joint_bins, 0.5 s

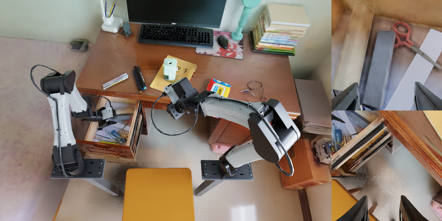R joints 41 82 44 -20 -4 0, 251 -76 73, 36 41 -84, 68 -73 -6, 33. L joints 10 152 53 24 43 84, 342 255 -200, 31 -64 -71, -95 -25 -19, 55. Camera -190 -44 824, 50 -1 -87, 1 -100 1

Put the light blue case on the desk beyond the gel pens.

128 128 128 128 128 128 83 121 145 140 144 126 120 104
